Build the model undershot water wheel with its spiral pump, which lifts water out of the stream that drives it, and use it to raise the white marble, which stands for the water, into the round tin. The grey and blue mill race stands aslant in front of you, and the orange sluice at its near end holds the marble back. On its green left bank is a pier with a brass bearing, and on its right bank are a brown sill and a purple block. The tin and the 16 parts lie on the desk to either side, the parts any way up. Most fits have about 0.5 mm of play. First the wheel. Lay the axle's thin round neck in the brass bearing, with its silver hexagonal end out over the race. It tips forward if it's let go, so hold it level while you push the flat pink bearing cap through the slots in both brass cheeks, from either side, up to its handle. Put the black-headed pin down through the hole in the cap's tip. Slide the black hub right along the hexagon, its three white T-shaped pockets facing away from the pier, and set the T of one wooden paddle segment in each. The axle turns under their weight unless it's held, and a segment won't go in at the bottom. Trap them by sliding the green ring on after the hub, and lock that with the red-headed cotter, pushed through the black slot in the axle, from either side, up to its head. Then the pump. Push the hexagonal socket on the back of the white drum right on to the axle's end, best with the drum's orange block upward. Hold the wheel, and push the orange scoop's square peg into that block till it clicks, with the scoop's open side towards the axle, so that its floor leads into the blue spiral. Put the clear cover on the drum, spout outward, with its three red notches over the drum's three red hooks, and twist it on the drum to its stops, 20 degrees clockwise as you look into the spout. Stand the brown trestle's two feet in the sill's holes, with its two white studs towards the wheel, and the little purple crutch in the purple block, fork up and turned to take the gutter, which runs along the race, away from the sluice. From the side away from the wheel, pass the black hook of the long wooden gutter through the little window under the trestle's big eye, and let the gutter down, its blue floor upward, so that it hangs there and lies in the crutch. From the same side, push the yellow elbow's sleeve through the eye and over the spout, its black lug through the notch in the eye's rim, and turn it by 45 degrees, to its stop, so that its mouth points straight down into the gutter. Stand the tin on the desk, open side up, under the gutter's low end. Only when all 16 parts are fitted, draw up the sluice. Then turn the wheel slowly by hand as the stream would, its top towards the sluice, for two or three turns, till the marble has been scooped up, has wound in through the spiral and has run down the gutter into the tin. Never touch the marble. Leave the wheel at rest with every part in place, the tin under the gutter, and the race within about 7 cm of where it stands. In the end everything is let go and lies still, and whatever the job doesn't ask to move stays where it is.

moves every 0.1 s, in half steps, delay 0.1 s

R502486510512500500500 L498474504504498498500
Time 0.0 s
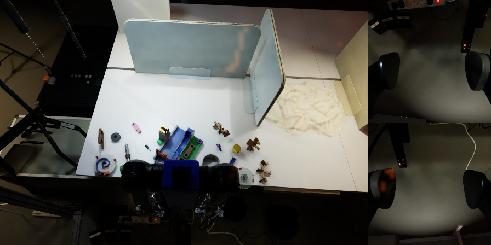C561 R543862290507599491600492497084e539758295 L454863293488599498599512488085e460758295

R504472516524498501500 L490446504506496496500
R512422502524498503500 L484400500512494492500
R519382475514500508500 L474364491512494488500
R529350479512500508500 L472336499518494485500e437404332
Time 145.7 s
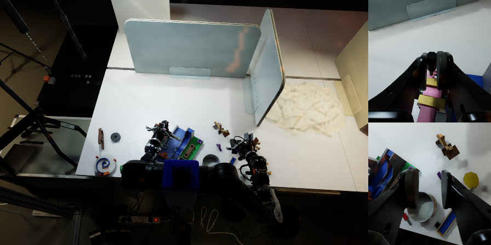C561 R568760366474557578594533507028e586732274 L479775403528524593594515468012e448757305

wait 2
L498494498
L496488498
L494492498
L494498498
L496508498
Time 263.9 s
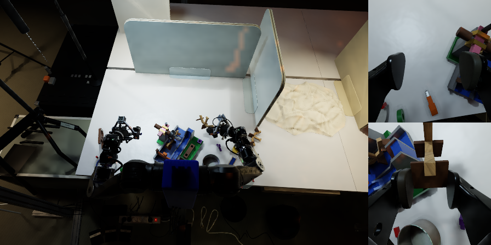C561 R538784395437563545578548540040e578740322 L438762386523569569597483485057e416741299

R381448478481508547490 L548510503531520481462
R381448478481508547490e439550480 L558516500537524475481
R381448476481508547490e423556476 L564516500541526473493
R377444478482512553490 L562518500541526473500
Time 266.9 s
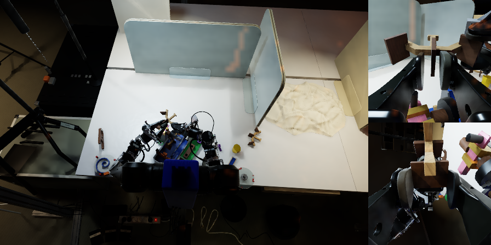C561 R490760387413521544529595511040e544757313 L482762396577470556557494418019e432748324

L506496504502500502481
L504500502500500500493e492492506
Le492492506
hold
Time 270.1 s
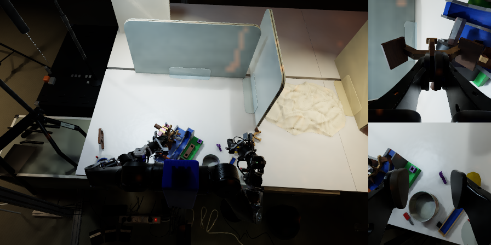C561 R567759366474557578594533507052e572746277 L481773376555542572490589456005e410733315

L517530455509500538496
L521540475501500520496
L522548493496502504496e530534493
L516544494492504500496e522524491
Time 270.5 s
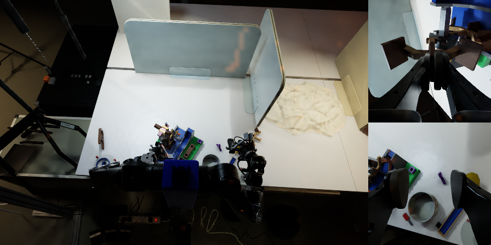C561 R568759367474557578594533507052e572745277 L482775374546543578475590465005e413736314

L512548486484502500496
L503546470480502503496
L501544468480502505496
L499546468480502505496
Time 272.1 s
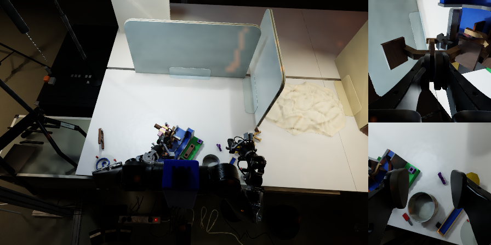C561 R568759367474557578594533507052e572745277 L484774377546539579478592468005e415739313

L502508492
L502508492
L504508492
L504506494
L502506494
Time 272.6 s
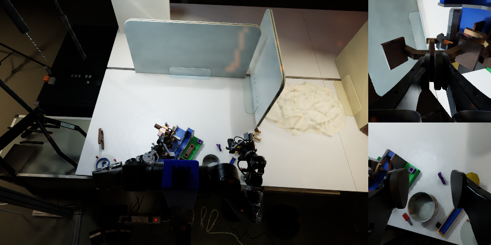C561 R568759367474557578594533507052e572745277 L484774377546539580478592468005e415739313

L502506494
L502506496
L510500490
L518494485
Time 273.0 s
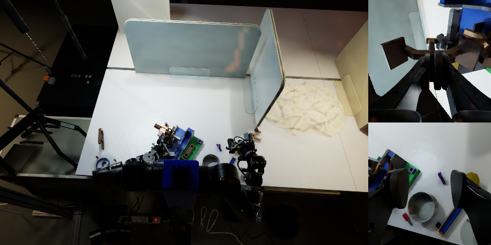C561 R568759367474557578594533507052e572745277 L484774377546539580478592468005e415739314

L518494487
L517502483
L513504484498500500496
L512504484496500500496
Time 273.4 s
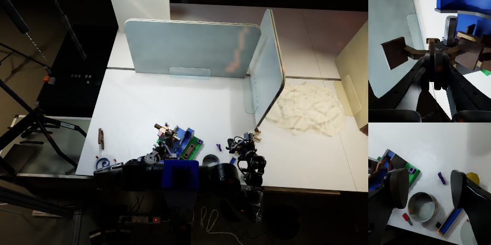C561 R568759367474557578594533507052e572745277 L487776374546542578476591465005e416740313

L512500488
L506502494
L500506496498500500496
L498506496
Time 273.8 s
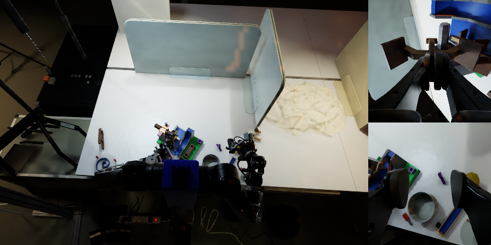C561 R568759367474557578594533507052e572745277 L488777372546544577476590463005e417740313

L496506498
L496508498500500500496
L498506498
L498504498498500500496
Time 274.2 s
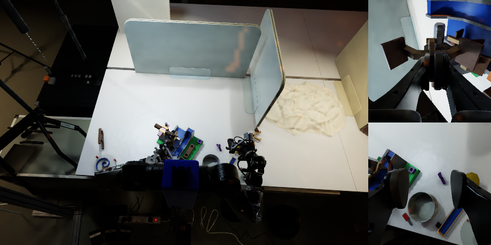C561 R568759367474557578594533507052e572745277 L487779372546545576475589462005e417740312

hold
L500500500e502504490
L498500500e502504488
L496502502
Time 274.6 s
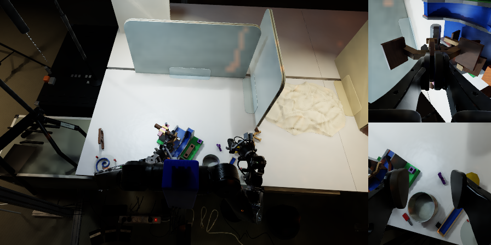C561 R568759367474557578594533507052e572745277 L487780371546547575475588461005e417741312

L498502502
L498498502
L498498502
L498498502500500498496
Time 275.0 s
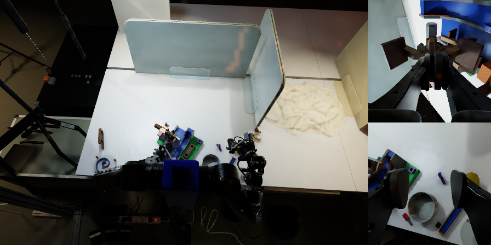C561 R568759367474557578594533507052e572745277 L486781370546547575475588460005e417741311

L498500504
L498498504
L496498506
L498498504
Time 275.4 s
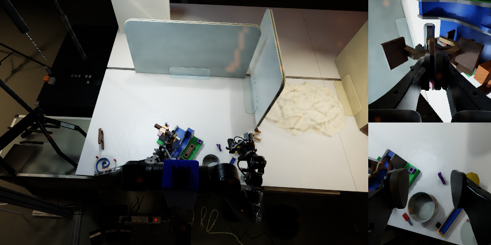C561 R568759367474557578594533507052e572745277 L486782370546548574475588459005e417741311

L498498504
L498498502502498500496
hold
L500496502
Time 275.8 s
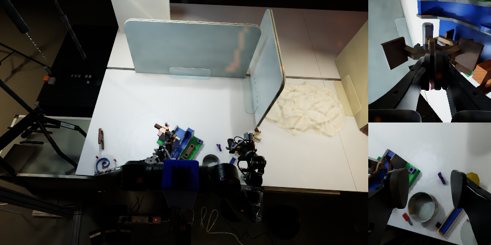C561 R568759367474557578594533507052e572745277 L486783370546548574475588459005e417741311

L498496504
L498496504
L498496504
L498496504
L500498502
L500498502
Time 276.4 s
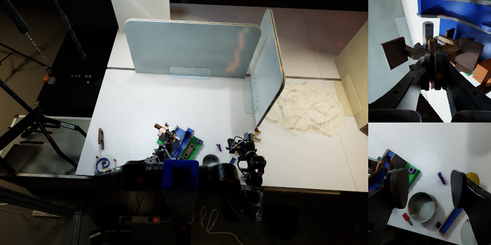C561 R568759367474557578594533507052e572745277 L486783370546548575475588460005e417741310

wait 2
L502500500
L504500498
L506500496
L506500496
L506500496
L506500496
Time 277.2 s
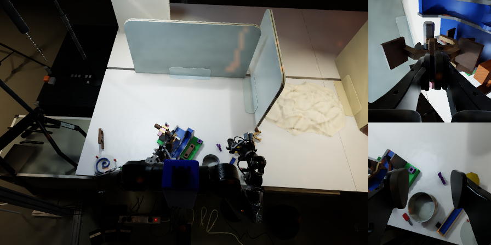C561 R568759367474557578594533507052e572745277 L486782371545547576475588460005e417741310

L506500496
L504500496
L504500496
L504500496
L502500496
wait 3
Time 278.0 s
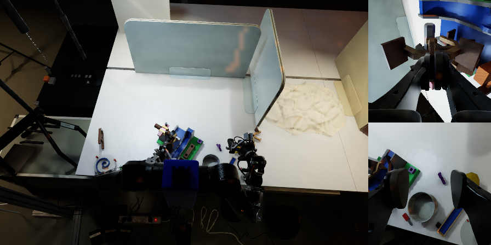C561 R568759367474557578594533507052e572745277 L487782370546547575475588460005e418741311

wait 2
L502494504490502506496
L504486510480502513496
L505472522478500515496
L505464530478500515496
L505464530478502513496
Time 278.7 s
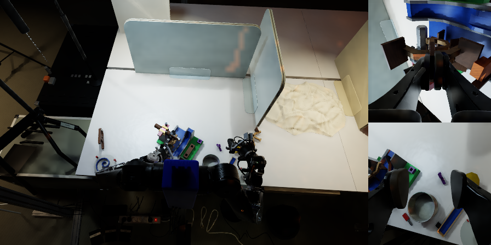C561 R568759367474557578594533507052e572745277 L487781370540566564465575444005e419741316

L505464532478502513496
L503466534480502513496e512482572
L503466538482504509496e501456592
L501472534494504506496
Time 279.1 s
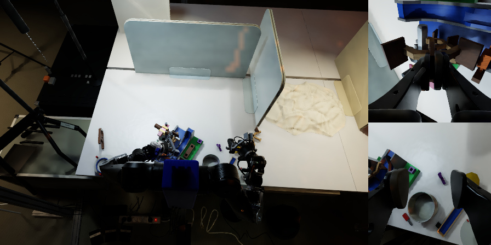C561 R568759367474557578594533507052e572745277 L489777372537580547459560431005e421740325

L493480530504500506496
L494494512
hold
L496500504
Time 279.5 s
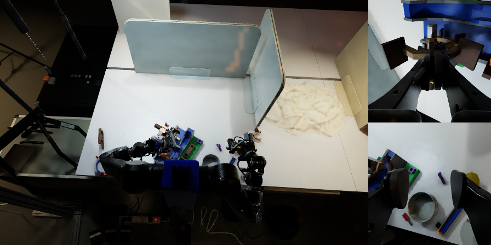C561 R568759367474557578594533507052e572745277 L488775375536580549457560433005e421737331

L498500504
hold
hold
hold
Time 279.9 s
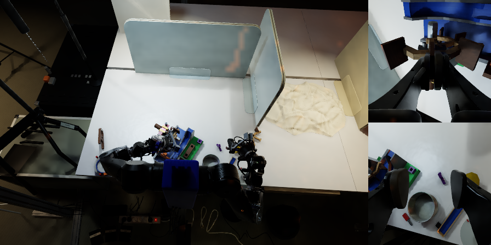C561 R568759367474557578594533507052e572745277 L488775375535580549457560433005e421737331

hold
L492502502
L486504502502500502496
L488504502
L496502500e492488508
Le494490508
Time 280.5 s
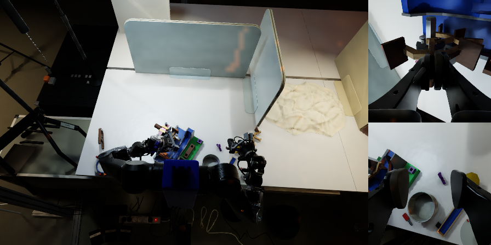C561 R568759367474557578594533507052e572745277 L486776376534580549457560433005e420736331

hold
hold
hold
hold
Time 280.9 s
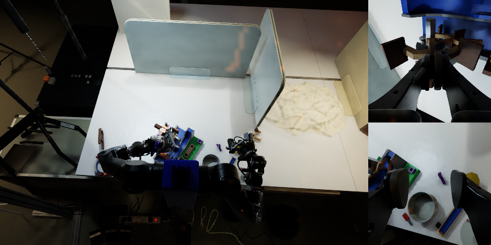C561 R568759367474557578594533507052e572745277 L486776376534580549456560433005e419735332

L494500502
L492498506
L490498508
L490498510e487472518
L488498510e485470520
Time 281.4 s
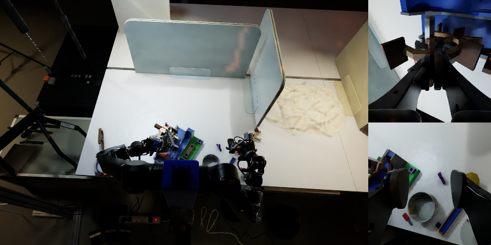C561 R568759367474557578594533507052e572745277 L485776377535580549457560433005e418733332

L484496512
L490496510
L492498506
L494500506
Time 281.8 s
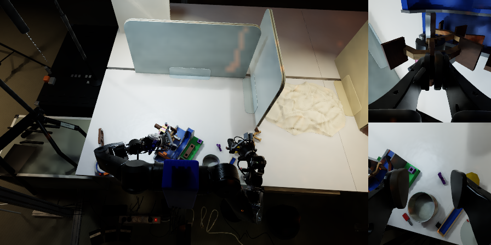C561 R568759367474557578594533507052e572745277 L484775377536580548457560433005e417730334

L494500506
L494500506
L494498506
L494498504
L494500504
L496500504
L496500504
L496500504
L496500504
L496500504
L496500502
L496500502
L496500502
L496500502
L496500502
hold
L506500496
L516500492
L522502485
L527502479
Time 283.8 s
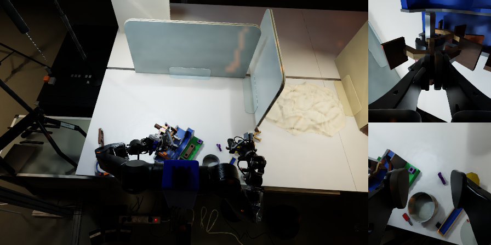C561 R568759367474557578594533507052e572745277 L484776377533580550456560433005e418731334

L525500481496502496496
L523500483496504494496
L514500490494506492496
L508498496494506492496
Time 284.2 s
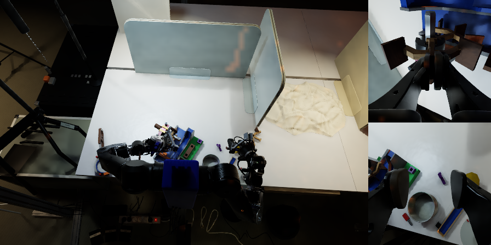C561 R568759367474557578594533507052e572745277 L485776377531580552456560433005e419732334

L508498496494504492496
L510496494496504494496
L512498494498504496496
L512498494498502496496
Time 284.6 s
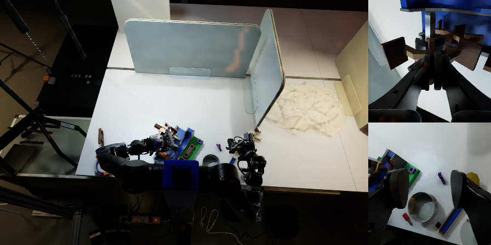C561 R568759367474557578594533507052e572745277 L484776377533580550457560433005e418731334

L512498494498502496496
L512498494498504496496
L510498494498502496496
L510498494
L510498494
L508500494
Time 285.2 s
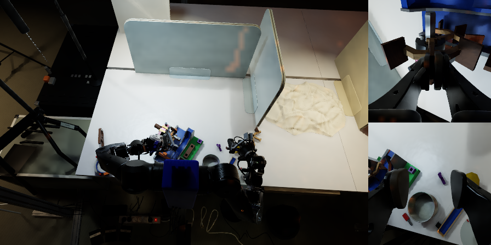C561 R568759367474557578594533507052e572745277 L485776377533580550457560433005e418731334

L506500496
L504502496
L504502496
L504502496
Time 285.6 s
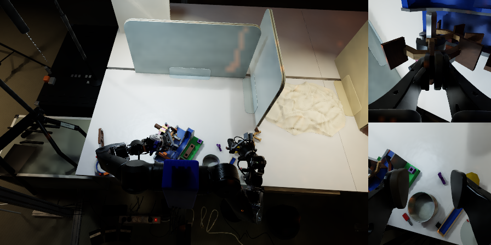C561 R568759367474557578594533507052e572745277 L485775377533580550457560433005e418731334

L504500496
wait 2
L508502490502502494496
L513504484506500492496
L510506484504500494496
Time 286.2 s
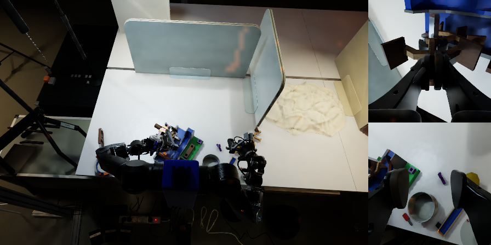C561 R568759367474557578594533507052e572745277 L486775377536577553459564435005e418732334

L502508488
L492502500
L486502506
L486502506
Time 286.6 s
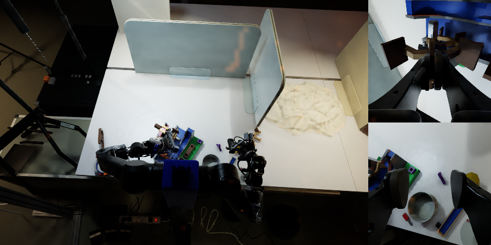C561 R568759367474557578594533507052e572745277 L487776375538577552460564435005e418732332

L488500506
L494498504
L494500504
L496500504
L494500504
L496500502
hold
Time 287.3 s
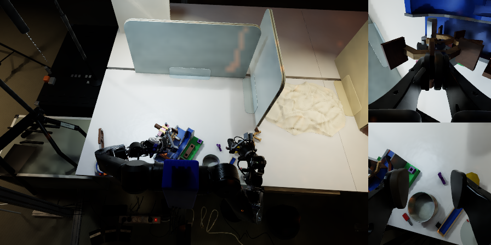C561 R568759367474557578594533507052e572745277 L486776376537577552460564435005e417732332

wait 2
L496502500502500502496
L492504500504500502496
L492504500
L496504496
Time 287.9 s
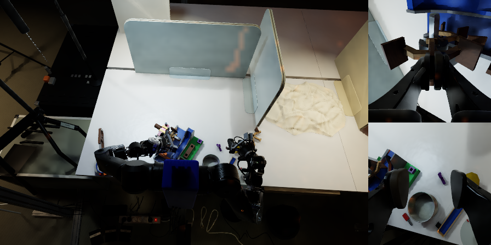C561 R568759367474557578594533507052e572745277 L485775377537575554459566436005e417731332

L500504496
L502504496
L502504494
L502504496
L502502496
hold
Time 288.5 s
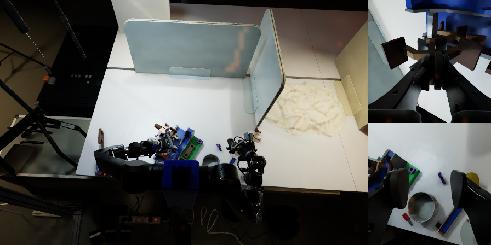C561 R568759367474557578594533507052e572745277 L484776376536576554459565436005e416731332

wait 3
L496500502
L492498506
L490496510
L486496512
L490496510
L492496510
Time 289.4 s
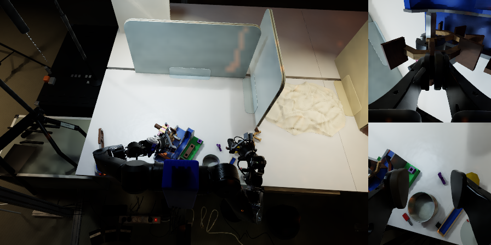C561 R568759367474557578594533507052e572745277 L484776376537576553459565436005e416730332

L494496508
L492496508
L494496508
L494496508
L494496508
L494496508
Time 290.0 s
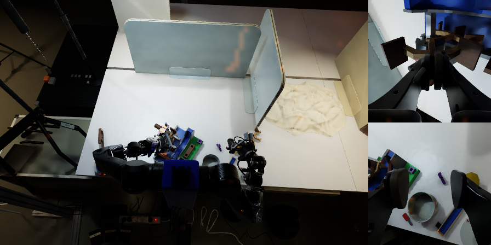C561 R568759367474557578594533507052e572745277 L484776376538576552459564435005e415730332

L494498506
L494498506
L494498504
L494498504
L496498504
L496500504
L496500504
L496500504
L496500504
L496500504
L496500504
L496500504
L496500504
L496500504
L496500502
L498500502
L498500502
hold
L506500496
L516502488
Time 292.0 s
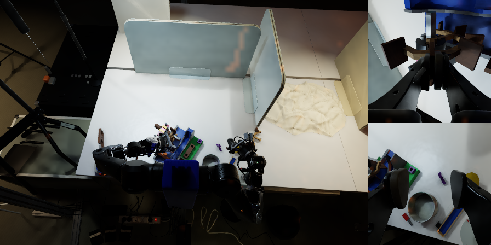C561 R568759367474557578594533507052e572745277 L484776377538576552459565435005e416730332

L521502481
L527504477
L537506469492506492496
L535504471492508490496
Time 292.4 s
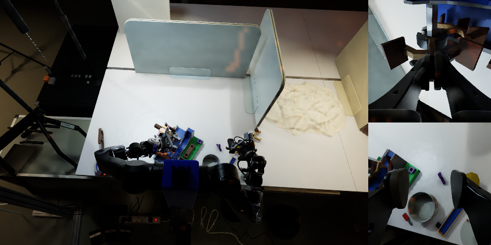C561 R568759367474557578594533507052e572745277 L483776378531575558459566436005e417732332

L525502477492510490496
L517502483490510490496
L519502481490510490496
L521500481492508492496
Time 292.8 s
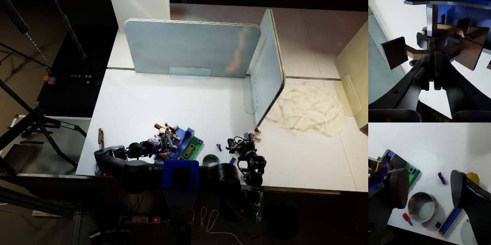C561 R568759367474557578594533507052e572745277 L483776378533575557459566436005e416731332

L521502481492506492496
L523502481492506492496
L521502481492506492496
L521502479494508492496
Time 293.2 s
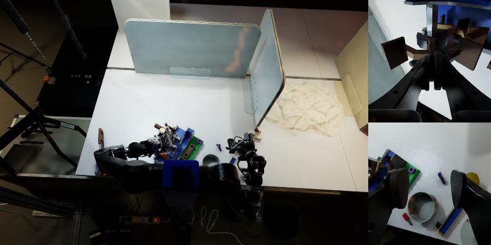C561 R568759367474557578594533507052e572745277 L483776378533576557460566436005e416731332

L521502481494508494496
L519502483494506494496
L514502488496504496496
L512502490
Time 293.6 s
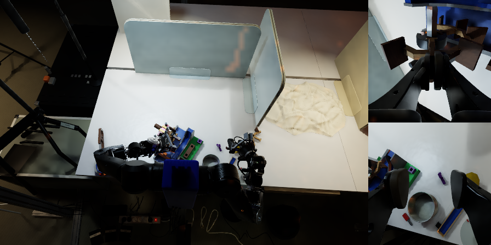C561 R568759367474557578594533507052e572745277 L483776377534576556460565436005e416731332

L510502492
L506502494
L502500496
hold
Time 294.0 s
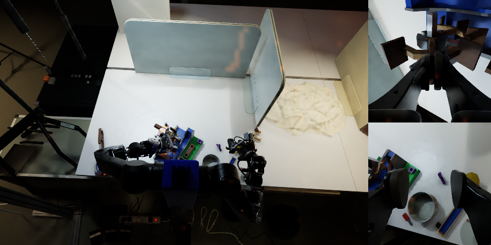C561 R568759367474557578594533507052e572745277 L484776376536576555460565436005e416731332

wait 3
L506502494498502500496
L514502488498504498496
L514502490
L508502494
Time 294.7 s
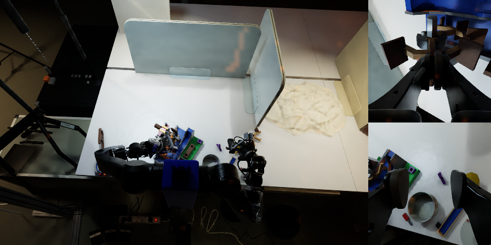C561 R568759367474557578594533507052e572745277 L486776375537576554459565436005e417732332

L496500502
L488500508
L488500508
L490500506
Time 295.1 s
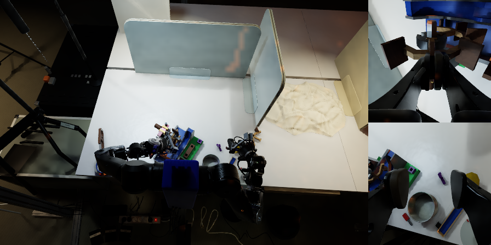C561 R568759367474557578594533507052e572745277 L486776375539576552459565436005e417732332

L492500504
L492500506
L492502506
L492500504
L494500504
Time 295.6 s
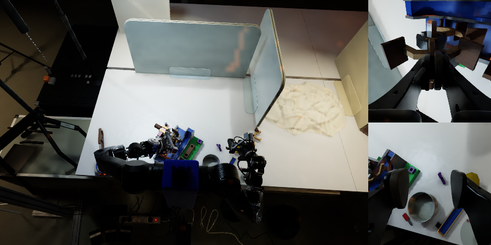C561 R568759367474557578594533507052e572745277 L486776375539576552459565436005e416731332

L494500504
L494500504
L496500504
L496500502
L496500502
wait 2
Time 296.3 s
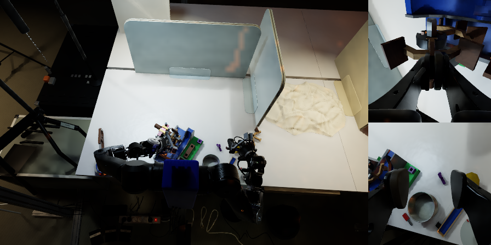C561 R568759367474557578594533507052e572745277 L486776375539576552459565436005e416731332

L498500502502498508496
L500502502502498512496
L500502502502498510496
L506500498
L510500494
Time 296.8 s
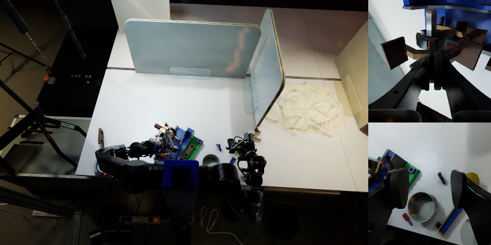C561 R568759367474557578594533507052e572745277 L484776377532577555457564436005e417732332

L510502492
L510502492
L510502494
L508502494
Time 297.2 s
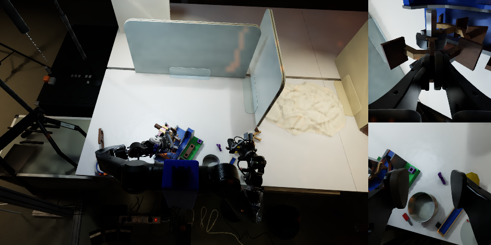C561 R568759367474557578594533507052e572745277 L484776377532577555457564436005e417732333

L506500496
L504500498
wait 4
L494500504498500498496
L488500510498500494496
L482500513
